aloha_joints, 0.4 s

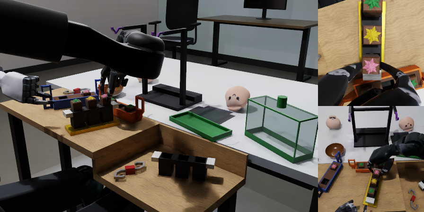R joints -69 -28 68 13 -5 -13 38, 424 -2 89, -23 5 -97, 26 97 -1, 26, tips -4 94 169, -4 139 184, -15 93 120, -33 96 122, -55 97 119. L joints -30 60 -74 -40 127 1 2, 278 78 104, 89 -31 -32, -35 -94 -5, 45, tips -1 105 160, -1 172 167, 8 104 106, 27 105 107, 46 109 110. Camera -155 -801 418, 67 66 -34, 70 -72 -1
[-0.524, 1.048, -1.299, -0.692, 2.216, 0.019, 0.028, 0.50, -0.001, 0.105, 0.160, -0.001, 0.172, 0.167, 0.008, 0.104, 0.106, 0.027, 0.105, 0.107, 0.046, 0.109, 0.110, -1.197, -0.488, 1.180, 0.224, -0.091, -0.230, 0.666, 0.30, -0.004, 0.094, 0.169, -0.004, 0.139, 0.184, -0.015, 0.093, 0.120, -0.033, 0.096, 0.122, -0.055, 0.097, 0.119]

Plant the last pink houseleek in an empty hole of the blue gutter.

[-0.524, 1.048, -1.299, -0.692, 2.216, 0.019, 0.028, 0.55, -0.001, 0.106, 0.160, -0.001, 0.172, 0.167, 0.008, 0.104, 0.106, 0.027, 0.105, 0.107, 0.046, 0.109, 0.110, -1.245, -0.494, 1.156, 0.191, -0.040, -0.188, 0.714, 0.18, -0.004, 0.094, 0.169, -0.004, 0.139, 0.184, -0.015, 0.093, 0.120, -0.033, 0.096, 0.122, -0.055, 0.097, 0.119]
